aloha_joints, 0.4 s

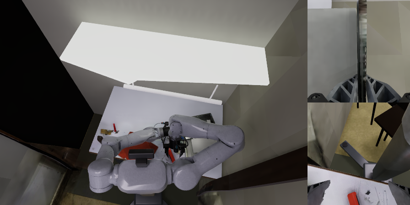R joints 35 -31 -48 -131 27 -34 80, 137 -185 228, -55 2 -84, 1 100 1, 69. L joints 47 -83 1 -63 -132 13 -25, 354 -281 136, 16 -99 -1, 0 -1 100, 8. Camera -126 -44 1390, 49 -2 -87, -2 -100 1
[0.827, -1.442, 0.014, -1.108, -2.301, 0.235, -0.438, 0.10, 0.607, -0.546, -0.844, -2.289, 0.471, -0.593, 1.399, 0.88]

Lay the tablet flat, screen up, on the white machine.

[0.829, -1.454, 0.016, -1.097, -2.298, 0.237, -0.448, 0.00, 0.663, -0.573, -0.900, -2.290, 0.470, -0.605, 1.372, 0.89]
